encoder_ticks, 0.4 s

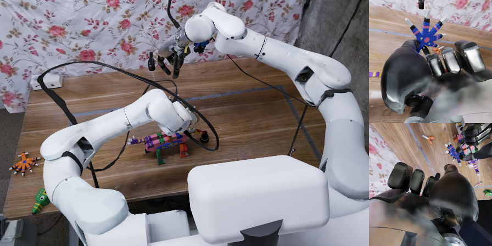R joints 33 -29 -77 -93 -8 -18 61, 600 48 352, -18 3 -98, -90 -41 15, 22, tips 2 -155 237, 3 -184 238, 9 -149 145, 31 -152 139, 49 -153 126. L joints -10 38 72 -120 86 -72 -47, 554 69 204, 88 39 -26, 16 -77 -62, 11, tips -29 161 222, -29 183 221, -17 158 128, 3 162 122, 21 171 111. Camera -174 120 1060, 61 -9 -78, -15 -99 0
2423,1719,1177,995,1955,1847,2743,22,2,-155,237,3,-184,238,9,-149,145,31,-152,139,49,-153,126,1936,2478,2871,681,3025,1228,1517,11,-29,161,222,-29,183,221,-17,158,128,3,162,122,21,171,111

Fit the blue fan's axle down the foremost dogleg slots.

2423,1719,1177,995,1955,1847,2743,25,2,-156,237,3,-184,238,9,-149,145,31,-152,139,49,-153,126,1856,2481,2960,689,3057,1272,1579,0,-29,161,222,-29,183,220,-17,158,128,3,162,122,21,171,111
